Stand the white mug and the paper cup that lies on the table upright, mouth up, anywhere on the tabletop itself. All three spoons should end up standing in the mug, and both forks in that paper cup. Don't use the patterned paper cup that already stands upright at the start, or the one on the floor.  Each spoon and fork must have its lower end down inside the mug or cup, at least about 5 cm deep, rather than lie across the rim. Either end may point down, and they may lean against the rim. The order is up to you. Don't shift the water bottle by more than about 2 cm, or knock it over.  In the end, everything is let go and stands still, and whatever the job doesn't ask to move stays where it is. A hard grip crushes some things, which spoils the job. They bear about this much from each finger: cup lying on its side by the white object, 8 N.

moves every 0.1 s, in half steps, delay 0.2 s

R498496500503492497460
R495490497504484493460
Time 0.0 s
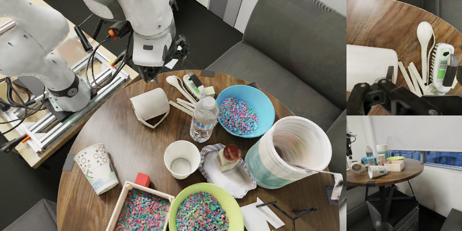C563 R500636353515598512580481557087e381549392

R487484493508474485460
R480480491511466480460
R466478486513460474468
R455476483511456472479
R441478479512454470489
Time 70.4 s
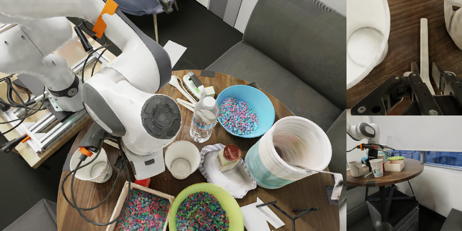C563 R468659302465592516539499592025e408549364

R498510501497498495500
R498510501497498495500
R498510501497498495500
R498510501497498495500
R498508501
R496502501
R496498501
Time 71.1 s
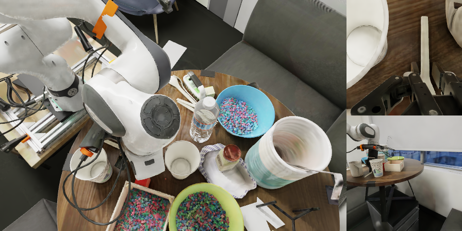C563 R468661302466593515539500592025e408549364

R496496501
R498496501
R498496501
R498496501
R498496501
hold
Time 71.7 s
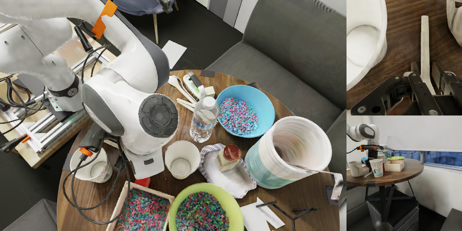C563 R468661303466593514539500592025e408549365

hold
hold
hold
hold
hold
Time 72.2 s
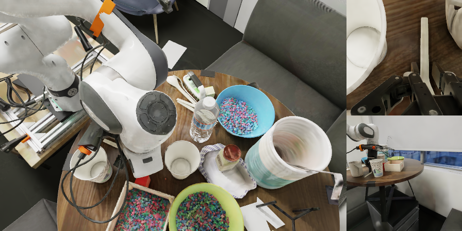C563 R467660303467593514539500592025e407549366

R500502498500500500474
R500502498500500500474
R500502498500500500477
R500502498500500500487
R500502500500500500488
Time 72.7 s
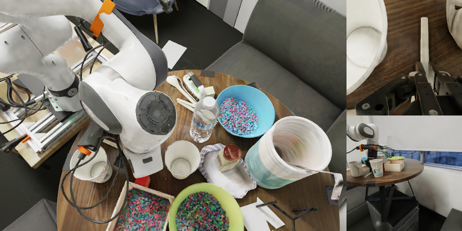C563 R467660303467593514539500592012e407549366

R500502500500500500488
R505486497
R509472496
R516440492498504501490
R523414489496506501490
R528380486490514506490
R532360485484522508490
R536346486475530510490
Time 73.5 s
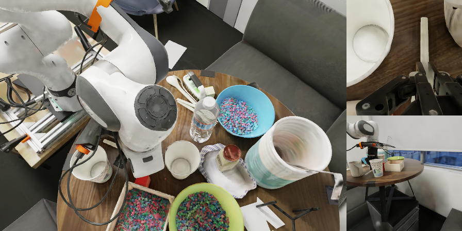C563 R469654301468594512539501592012e406548367

R540338489470536511490
R537342493467540510490
R536346495465544510490
R529360499463546509490
R526370502463548507490
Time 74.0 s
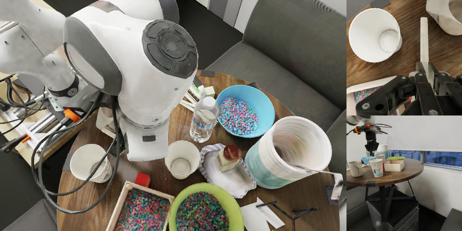C563 R474627297467595501554517582012e404548370

R520388509461548507490
R518398513462548505490
R512414519460546503490
R509424523461546501490
R501436529461546499490
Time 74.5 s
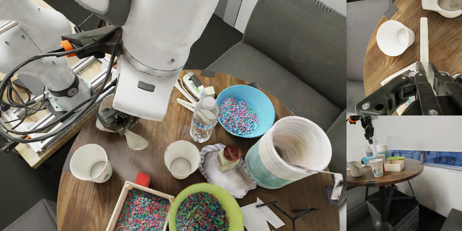C563 R477606296465593487573536559012e404548373

R496444532461546499490
R491458537460546496490
R486468540458546494490
R479482542458544494490
R472492547458544494490
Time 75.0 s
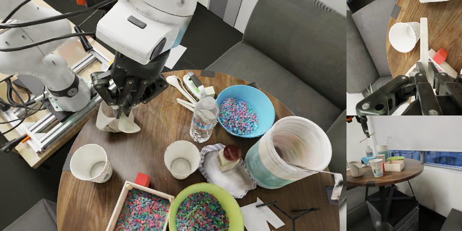C563 R478595299462589473585545527012e401547377

R468504548457542491490
R467512550455540489490
R465522549454540487490
R463528549454538485490
R461536548453536482490
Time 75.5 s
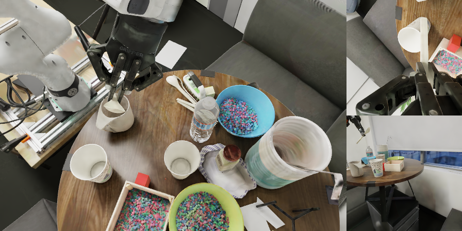C563 R474594306459582461590542493012e395547384

R460540546453534480490
R456546545452534478490
R456548545454532478490
R465536535465524483490
R469532527469520484490
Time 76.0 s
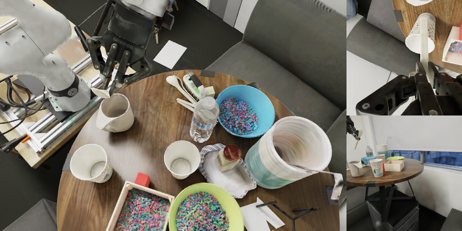C563 R467600314457574449589527464012e387549394

R474528522473518485490
R479526519474516487490
R483524518478514488490
R490516514483510492490
R493512513485508492490
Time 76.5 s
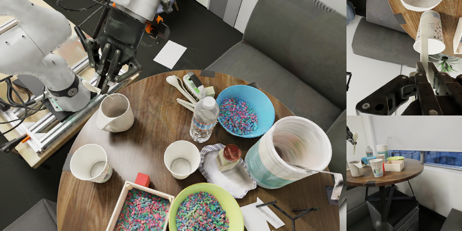C563 R462606318456568442586512450012e381552402

R493510511487508493490
R493510511487508493490
R493512511485508492490
R495510511485508492490
R498506510489506493490
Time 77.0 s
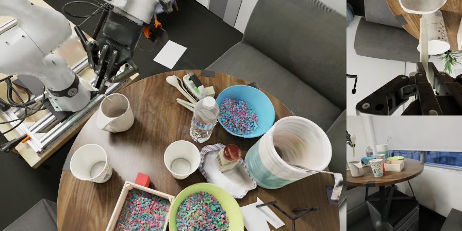C563 R460609320456565439583505445012e379553404

R500502508493504494490
R501498504495502497490
R503498505
R505498503
R505498503
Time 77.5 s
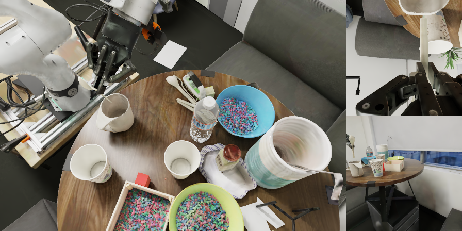C563 R458611321456564437582501443012e378554406

R507498504
R507498504
R507498504
R505498503
R505498503
R505498503
R503498503
R503498503
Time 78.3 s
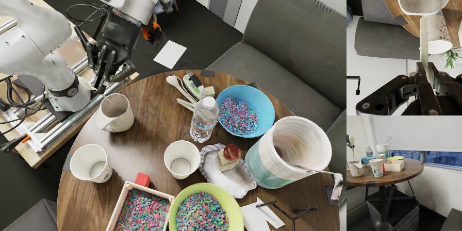C563 R459611321456564437582501443012e377554406

R504498501
R504498501
hold
R505516503500500498490
R508534508503500497490
R508558510505502497490
R507578514507502496490
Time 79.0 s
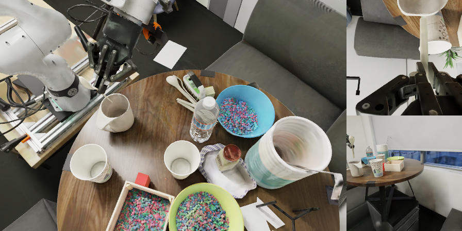C563 R459611321456563436582500443012e378554406

R507590514507502496490
R507590512507502498490
R505572512507502498490
R503562511507504498490
R503552511505504497490
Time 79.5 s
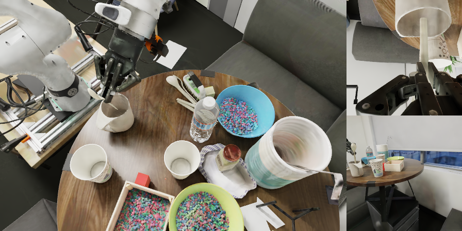C563 R460623322458564436583499444012e379554406

R505546512505504497490
R505542512
R504532509
R504528509
R504526507
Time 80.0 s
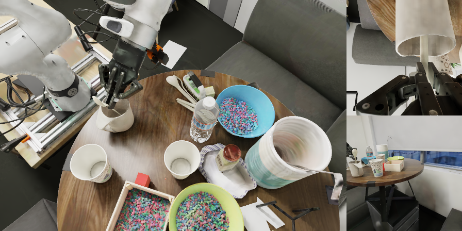C563 R460631322458565436583499444012e380553405

R504528507
R504528507
R504528507
R504522507504502499514
R504516507504502499514
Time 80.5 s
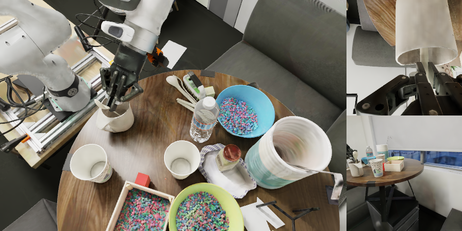C563 R460635322458565437583499444012e381553404

R504510507504502499514
R504508507504502499505
R504508507
R504508507
R504508507
